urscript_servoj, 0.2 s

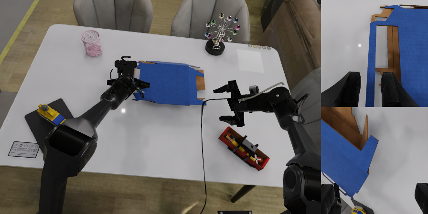R joints -9 103 -81 43 56 39, 424 -218 160, 36 54 -77, -76 -31 -57, 87. L joints -24 130 -103 29 35 -46, 544 126 90, 66 0 -75, 0 -100 0, 22. Camera 6 47 814, 51 -6 -86, 3 -100 9
servoj([-0.1485, 1.7985, -1.4130, 0.7470, 0.9691, 0.6737]) # right
rq_move(7) # right
servoj([-0.4185, 2.2650, -1.7921, 0.5054, 0.6042, -0.8022]) # left
rq_move(193) # left

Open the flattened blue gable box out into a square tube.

servoj([-0.1485, 1.7976, -1.4130, 0.7470, 0.9691, 0.6737]) # right
rq_move(6) # right
servoj([-0.4208, 2.2584, -1.7734, 0.5132, 0.5971, -0.8101]) # left
rq_move(192) # left
